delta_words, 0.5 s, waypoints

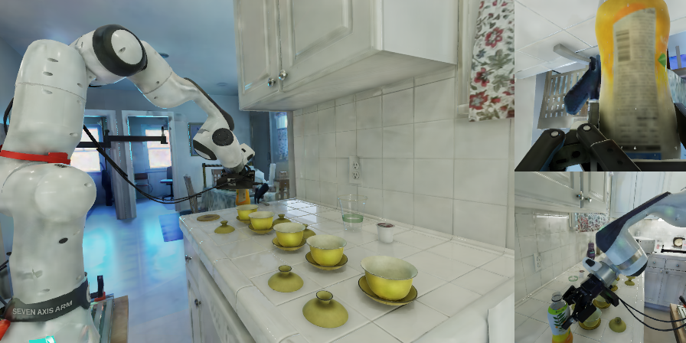R -74 145 1089, 11 56 82, -99 -1 14, 63. Camera 280, 0 9 100, 100 5 0

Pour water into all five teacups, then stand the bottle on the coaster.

R right 19 up 80 near 82 tipaway 3 cw 9 tipleft 6 close 40
